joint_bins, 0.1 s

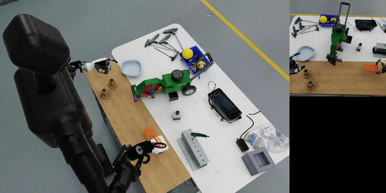R joints 4 -36 52 104 -105 10 -34, 333 -238 73, 0 57 -82, 99 -14 -10, 54, tips -41 116 188, -41 187 202, -47 126 145, -65 132 133, -87 137 128. L joints 22 16 -78 -79 68 -5 -36, 327 250 186, 48 -81 33, 87 49 -7, 89, tips 33 80 192, 34 197 202, 41 119 149, 61 124 139, 84 127 136. Camera 92 -569 1270, 24 44 -86, 87 -49 0

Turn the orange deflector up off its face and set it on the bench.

133 134 133 129 140 135 120 19 128 128 128 128 128 128 128 128 128 128 128 128 128 128 128 126 128 129 128 135 133 126 202 128 130 129 128 126 129 128 128 128 128 128 128 128 128 128
